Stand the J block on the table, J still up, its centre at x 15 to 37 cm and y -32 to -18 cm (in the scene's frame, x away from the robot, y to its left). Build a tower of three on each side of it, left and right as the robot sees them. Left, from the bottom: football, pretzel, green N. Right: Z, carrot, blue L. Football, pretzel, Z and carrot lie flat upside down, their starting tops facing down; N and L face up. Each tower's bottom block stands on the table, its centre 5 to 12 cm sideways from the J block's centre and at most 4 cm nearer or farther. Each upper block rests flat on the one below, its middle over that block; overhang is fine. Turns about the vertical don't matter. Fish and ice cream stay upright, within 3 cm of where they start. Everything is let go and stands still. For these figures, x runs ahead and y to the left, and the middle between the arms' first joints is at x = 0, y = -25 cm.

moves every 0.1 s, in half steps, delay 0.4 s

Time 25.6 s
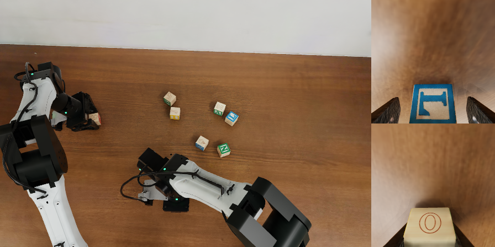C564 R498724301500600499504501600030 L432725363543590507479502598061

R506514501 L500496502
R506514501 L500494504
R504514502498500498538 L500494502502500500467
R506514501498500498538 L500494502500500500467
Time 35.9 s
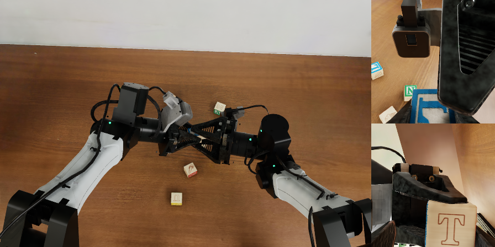C564 R507673328403509524503597475060 L512678331590542507520473406030

R499518510
R499514508
R499510506
R500504504498500500467
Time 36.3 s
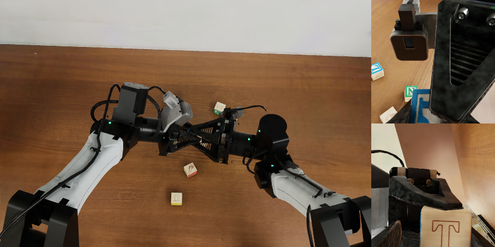C564 R507673329403509524503597474051 L512678331590542507520473406030

R500502502500500500467
R500500500500500500484
R500498498506500499486
R500498498508500499486 L500500500494498501490
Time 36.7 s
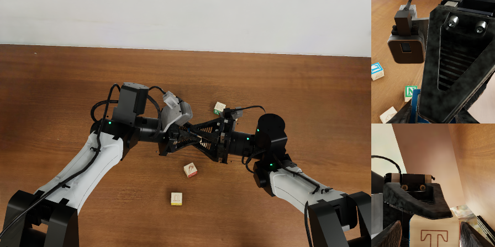C564 R507676330404510525503596472035 L512677331591542507520474406030

R500498498508500497486 L500500500494498501490
R500498498506500497490 L500500500494498501539
R500498500508500499490 L500500502496498500539
L502496504502500498523
L503496506
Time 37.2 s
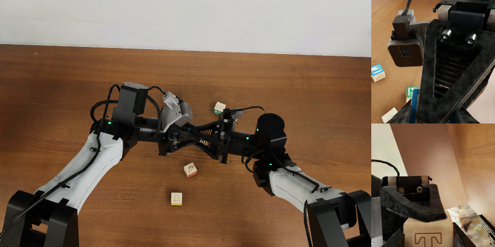C564 R507676330404510525502595469032 L512677331591542507519475405030

R500504496492500501490 L503496506506502499500
R500504496492500501490 L502498504
R517502490492502499490 L488480505510498497500
R533498485494504495490 L472462506514496497500
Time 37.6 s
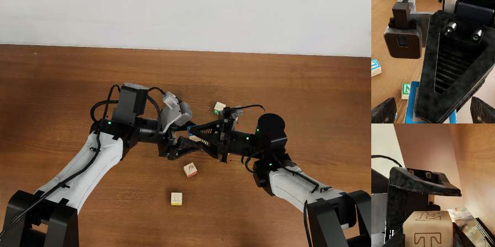C564 R507675330404509525503597476031 L511678330590543506520470407068

R546494478501502486490 L454456504512492497500
R556490475510502477490 L440450501512490497500
R546494472521498468490 L428460508510488497500
R530490473533492461490 L427474510508488497500
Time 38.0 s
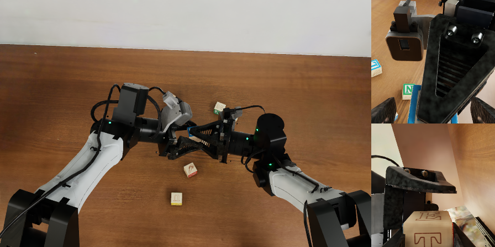C564 R507676330404511525504596472031 L511678330590542506521470407068

R512488479541492458490 L419484521506488499500
R500492482544492456490 L418486525506488499500
R497492492537494469490 L440480523510494497500
R491500491533496467490 L442474531516494497500
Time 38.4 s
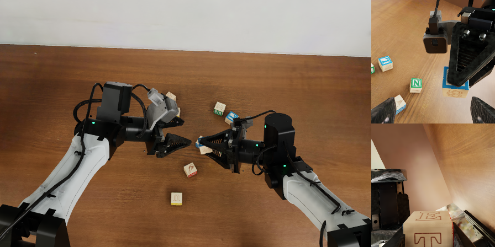C564 R514680323407528524518590461031 L502674332590543513527471408068

R487508487527498462490 L435476534512492497500
R489504489522498470490 L444480529512492499500
R489502493521500466490 L452478528514492499500
R489508487521502462490 L456480526512490499500
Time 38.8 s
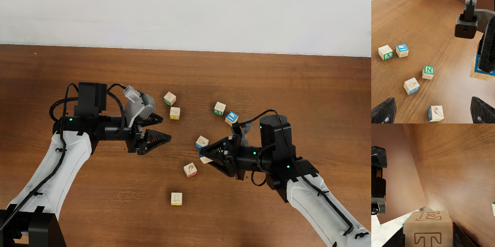C564 R514682319414544524538589473031 L491675334588544519535468412068

R480512478522500456490 L464480521510492497500
R482514481522502454490 L477482514508496497500
R487516485522504450490 L489482509508500497500
R489516487522506450490 L491482509508500497500
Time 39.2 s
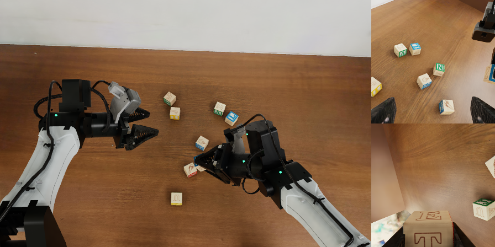C564 R511686314422558524555581479031 L482675338587544524540470413068

R489516489524506450490 L491482509508500499500
R489518491522508450490 L491482509508500499500
R489524491520510450490 L495486506
R489532491518510450490 L496492502
